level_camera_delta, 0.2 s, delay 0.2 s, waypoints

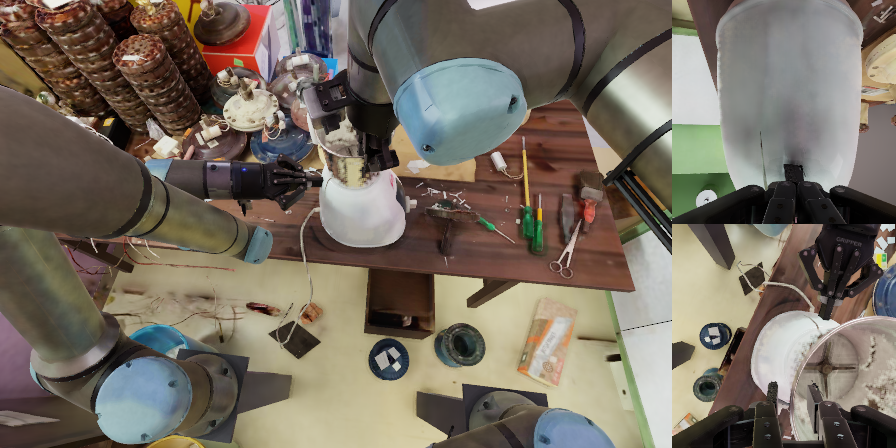R 28 420 321, -5 99 12, -31 -13 94, 26. L -68 560 371, 96 25 13, -13 0 99, 0. Camera 756, -5 90 43, 100 6 0

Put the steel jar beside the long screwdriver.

R499515500500501500486 L500500500500500500499
